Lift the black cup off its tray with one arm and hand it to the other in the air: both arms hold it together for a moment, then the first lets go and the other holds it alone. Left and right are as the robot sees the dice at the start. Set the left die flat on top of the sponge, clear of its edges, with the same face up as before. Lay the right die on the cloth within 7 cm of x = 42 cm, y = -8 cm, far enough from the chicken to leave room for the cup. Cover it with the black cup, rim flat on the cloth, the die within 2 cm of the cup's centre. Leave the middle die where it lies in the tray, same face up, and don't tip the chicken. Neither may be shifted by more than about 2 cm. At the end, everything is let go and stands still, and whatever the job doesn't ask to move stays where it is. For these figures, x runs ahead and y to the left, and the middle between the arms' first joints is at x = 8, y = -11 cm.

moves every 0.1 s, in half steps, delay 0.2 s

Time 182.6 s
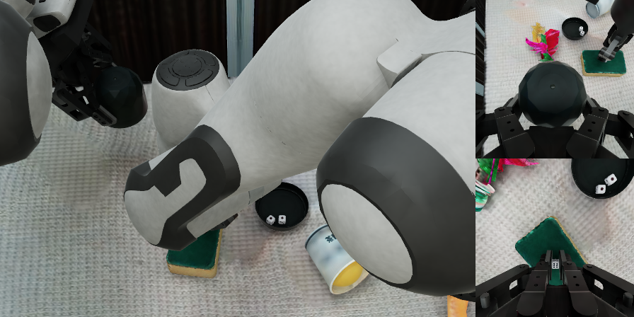C556 R483731376500600500575500433009e533587311 L454704412557582493488500401069e440586319

R500500500498500500517
R500500500498500500508
hold
hold
hold
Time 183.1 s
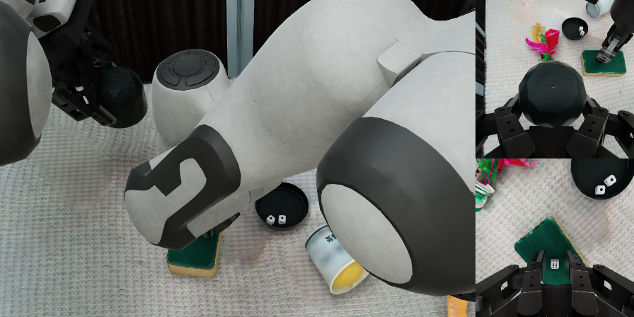C556 R484731376500600500575500434026e533587310 L454704412557582493488500401069e440586319

hold
R498500504
R498500504
R498500504
R498490502
R498478502
R504462502
R510450505
R531448510
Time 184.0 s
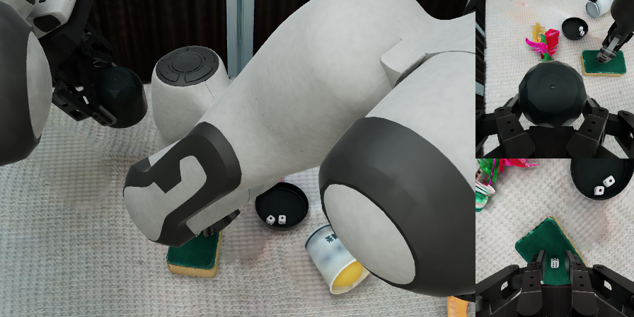C556 R484729377500600499575499434026e534586310 L454704412557582493488500401069e440586319

R553452515502498500500
R593468524502492498514
R626484528502488498514
R648500532502484498525
R656508532502484498513
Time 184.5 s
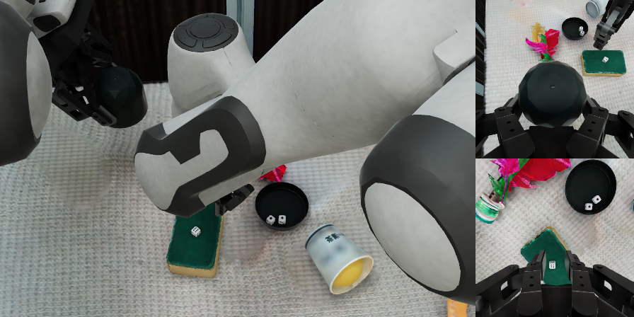C556 R492721381499600499576500435037e540583307 L454704412557582493488500401069e440586319

R629522524502488498512
R599534518504492500500
R558542508506494500500
R532550504506496500500
R512544501
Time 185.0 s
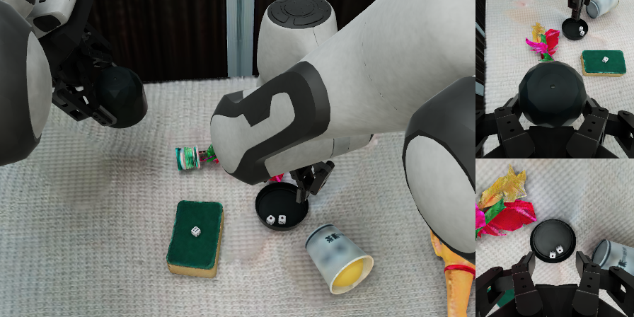C556 R516723387500600498581499441052e546582308 L454704412557582493488500401069e440586319

R504536502
R502528504
R500520504
R498516502
R498510500
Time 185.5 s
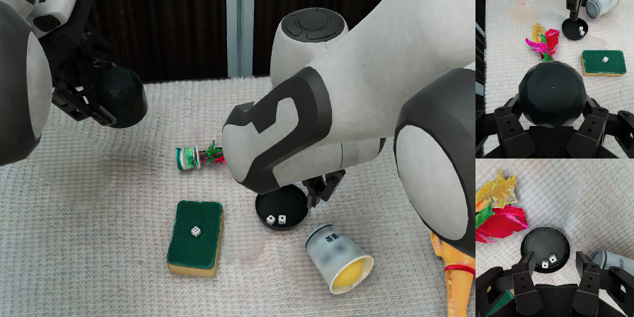C556 R518727387500600499581499442052e545583310 L454704412557582493488500401069e440586319

R498506498
hold
hold
hold
hold
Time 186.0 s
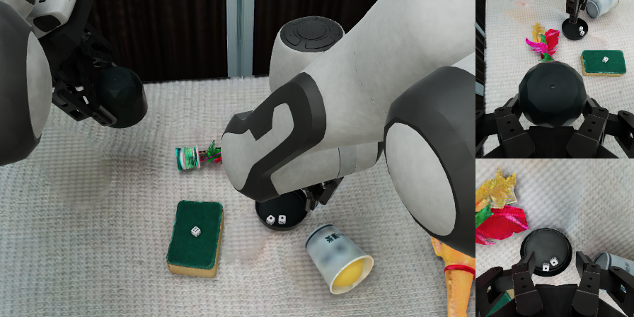C556 R518729387500600500581500442052e545584311 L454704412557582493488500401069e440586319

hold
R498496500
R498496500
hold
hold
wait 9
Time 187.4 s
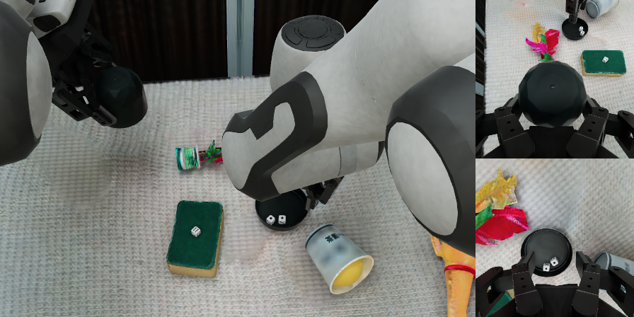C556 R518729387500600500581500442052e545584311 L454704412557582493488500401069e440586319

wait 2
R502502498498500500460
R502502498498500500460
R500510498498500500460
R500516500498500500469
R500528500498500500485
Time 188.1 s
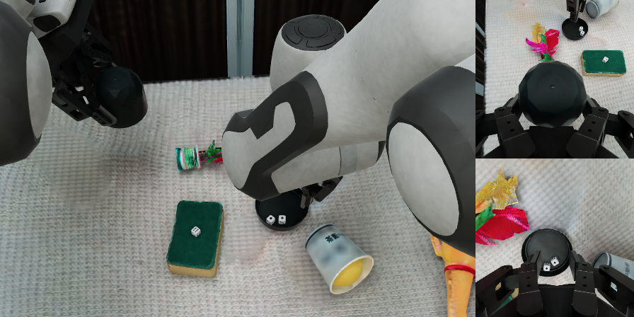C556 R518728388500600500581500442021e545584311 L454704412557582493488500401069e440586319

R500540500498500500494
R500548502
R502554506
R501550510
R501546512
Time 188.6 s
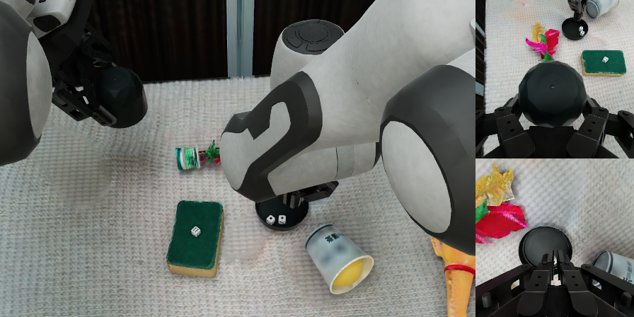C556 R517732386499600499581500442006e544585313 L454704412557582493488500401069e440586319

R499536514
R497526516
R497520518
R497516518
R497514518
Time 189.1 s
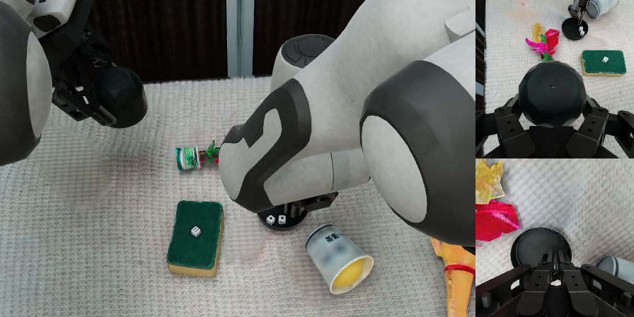C556 R518736385500600498581499442006e542587315 L454704412557582493488500401069e440586319

R497514516
R499514512
R499510508
R500504502
hold
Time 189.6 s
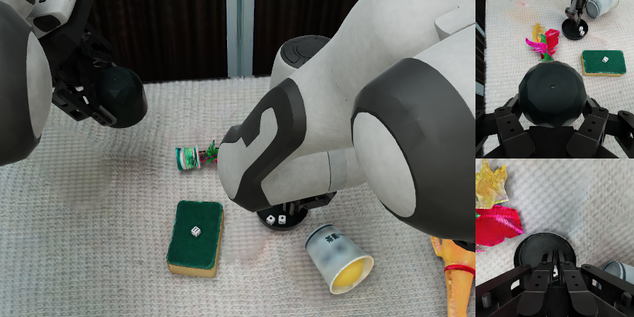C556 R518738388500600499581500442006e541588317 L454704412557582493488500401069e440586319

R498494498
R498494498
R500494498
R500494496
R500494496
R500494496
R500494496
R500494496
R500494496
R500496496
R502498494
R502500494
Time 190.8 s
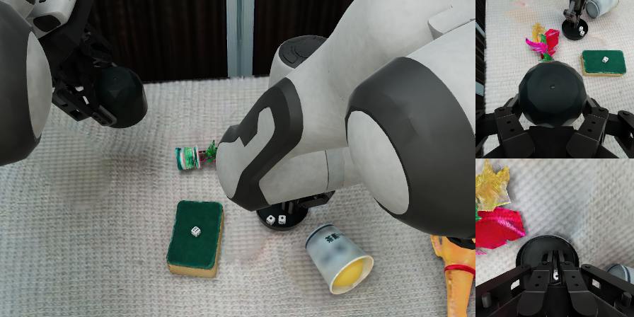C556 R517738388500600500581500442006e540588318 L454704412557582493488500401069e440586319

R503500492
R503500492
R502500494
R499498492500500500516
R495498490500500500516
R491498487500500500516
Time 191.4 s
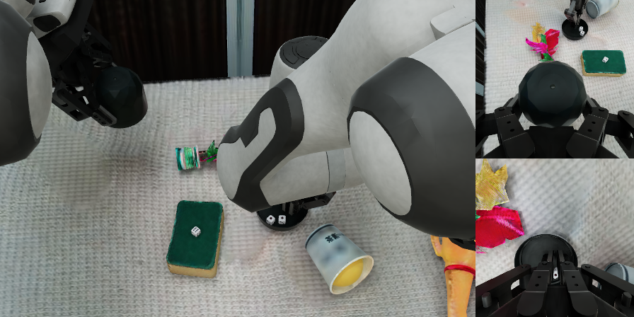C556 R518738388500600500581500442006e540588317 L454704412557582493488500401069e440586319

R487498487
R489500489
R490500493
R492500495
R494500498
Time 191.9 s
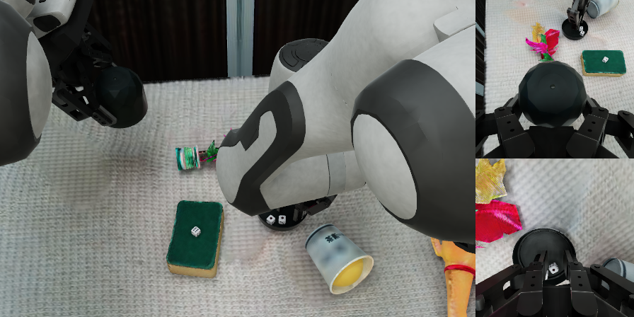C556 R517737386500600499582500442022e541587316 L454704412557582493488500401069e440586319

R490500497502502498495
R488500495502502498495
R488500493502502498495
R490502493
R492502493
